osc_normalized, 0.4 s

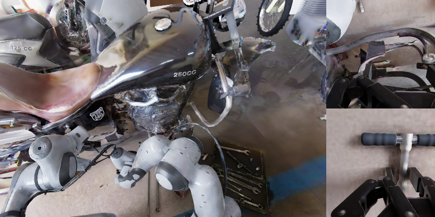R 322 174 14, 0 -1 -100, -15 99 -1, 35. L 353 313 404, 48 0 -88, -1 100 0, 89. Camera -48 -56 1146, 64 -2 -76, -5 -100 -1

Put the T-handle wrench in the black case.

[0.005, -0.007, 0.015, -0.012, -0.002, 0.004, 0.30, 0.000, 0.000, 0.000, 0.000, 0.000, 0.000, -1.00]
